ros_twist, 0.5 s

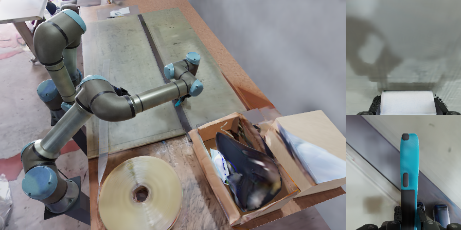R 746 108 76, -12 7 -99, -67 73 13, 19. L 434 226 21, 66 1 -75, 0 100 1, 61. Camera 429 -675 998, 18 58 -80, 95 -30 0

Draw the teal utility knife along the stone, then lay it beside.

right_twist: {linear: {x: -0.162, y: 0.127, z: -0.013}, angular: {x: -0.13, y: -0.16, z: -0.62}}
right_gripper: {position: 0.000}
left_twist: {linear: {x: 0.000, y: 0.000, z: 0.000}, angular: {x: 0.00, y: 0.00, z: 0.00}}
left_gripper: {position: 0.020}
